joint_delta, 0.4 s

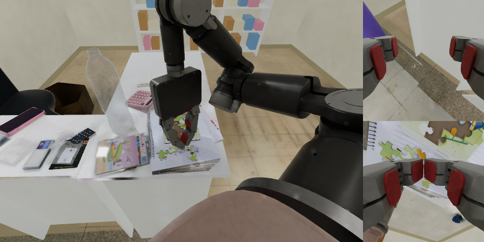R joints -21 82 -134 94 76 -133 -99, 334 -315 40, -14 3 -99, -14 -99 -1, 9. L joints -87 -91 110 -93 22 46 -29, 607 413 -226, 74 0 -68, -1 -100 -2, 105. Torso joints 147. Base. Head -44 45. Camera 59 -54 532, 52 -48 -70, -68 -73 0

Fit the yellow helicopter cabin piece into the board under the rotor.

R493502491522500501501499 L500500500500500500500501
